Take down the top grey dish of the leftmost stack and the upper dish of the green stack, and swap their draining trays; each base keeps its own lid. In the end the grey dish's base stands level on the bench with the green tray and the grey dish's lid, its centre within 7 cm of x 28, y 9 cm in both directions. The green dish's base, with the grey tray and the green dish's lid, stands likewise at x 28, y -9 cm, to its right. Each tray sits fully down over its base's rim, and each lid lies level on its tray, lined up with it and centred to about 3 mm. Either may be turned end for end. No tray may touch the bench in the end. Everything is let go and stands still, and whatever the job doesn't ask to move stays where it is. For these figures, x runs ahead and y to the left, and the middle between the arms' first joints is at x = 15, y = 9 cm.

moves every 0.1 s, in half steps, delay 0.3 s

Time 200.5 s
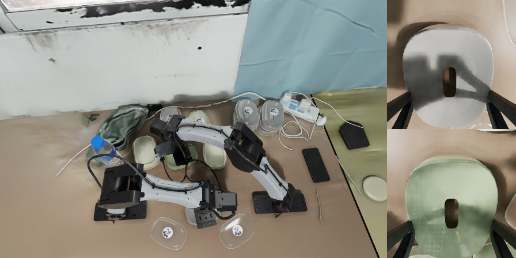C563 R483738340503600500468501595088 L504738284498600501521501402088

R501500492
R501500492
R499500496498500500514 L500498500500500500514
R500500500500500500510 L500498500500500500510
R498494502500500502507 L500496500500500498507
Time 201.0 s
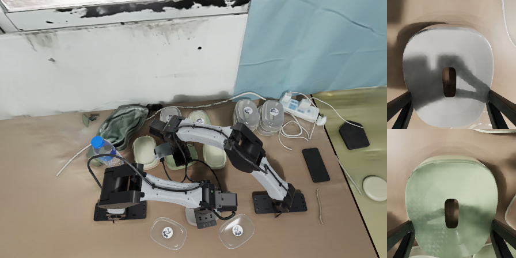C563 R483738340503600500468501595088 L504738283498600501521501402088

R499492506 L502492500
R495478507503502506500 L506480501501500492500
R494466509504502509500 L510466500500500488500
R504456509504516511500 L483456505501486484500
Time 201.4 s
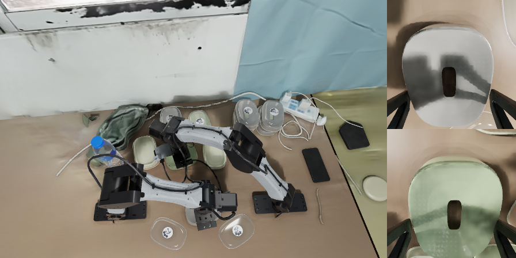C563 R483738339503600500467501594097 L504738283498600501521501402097

R512448512506532513500 L455452510501472484500
R533450514504558511500 L407458523501446486500
R545454522504582511500 L379468536502426489500
R553460525504598511500 L362474558503412491500
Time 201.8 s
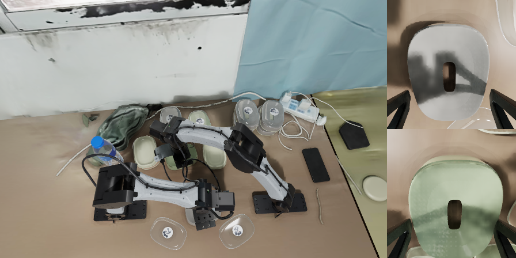C563 R484738339503600500468501595097 L502735283502600501523500403097

R559464532504608511500 L361476574503404493500
R563466533504612509500 L369478597505402495500
R561466532504612509500 L378478610505404495500
R559468532506612509500 L394480621506410497500
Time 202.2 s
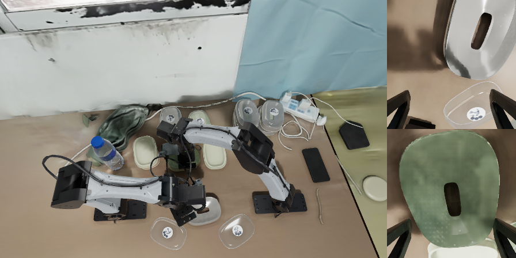C563 R492737338504600500500500600097 L481729288507600501553497415097

R559468532506612509500 L404484621506420499500
R559470532506614509500 L416486621504430499500
R559472532506614509500 L420484620502438500500
R558472530506614509500 L438480629502438500500
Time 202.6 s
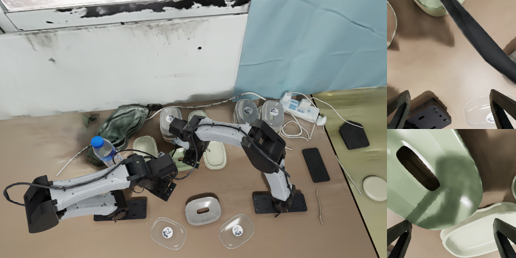C563 R503738339505600499548499588097 L462726306509599507590495456097

R558474530506612509500 L460470648505436495500
R550480529505598507500 L476476635503446495500
R542486527505584507500 L479486609500454498500
R523492524508558509500 L489498565496470501500
